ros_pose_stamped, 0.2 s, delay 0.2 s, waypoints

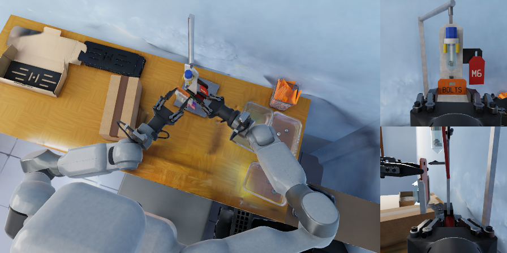R 549 -46 202, 32 94 -13, 95 -32 4, 18. L 501 -17 290, 94 -33 -7, -33 -94 -4, 55. Camera 123 -169 1282, 26 9 -96, 31 -95 0
right_pose: {position: {x: 0.5492, y: -0.0464, z: 0.2021}, orientation: {x: -0.604, y: -0.449, z: -0.542, w: 0.373}}
right_gripper: {position: 0.0176}
left_pose: {position: {x: 0.5005, y: -0.0173, z: 0.2905}, orientation: {x: 0.718, y: -0.135, z: 0.676, w: 0.100}}
left_gripper: {position: 0.0553}

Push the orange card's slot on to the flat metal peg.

right_pose: {position: {x: 0.5488, y: -0.0465, z: 0.2015}, orientation: {x: -0.608, y: -0.445, z: -0.543, w: 0.372}}
right_gripper: {position: 0.0000}
left_pose: {position: {x: 0.5049, y: -0.0180, z: 0.2905}, orientation: {x: 0.715, y: -0.136, z: 0.679, w: 0.100}}
left_gripper: {position: 0.0144}
